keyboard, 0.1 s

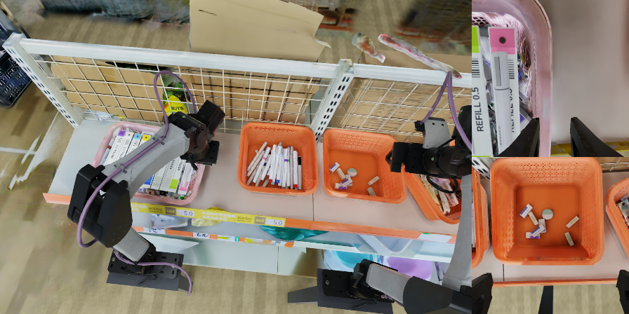R 434 605 315, 3 89 46, 99 2 -11, 90. L -85 766 401, 5 97 22, 99 -1 -15, 22. Camera 909, 2 88 47, 100 -2 0

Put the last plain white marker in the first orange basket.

L> a7 f1 s1 x1
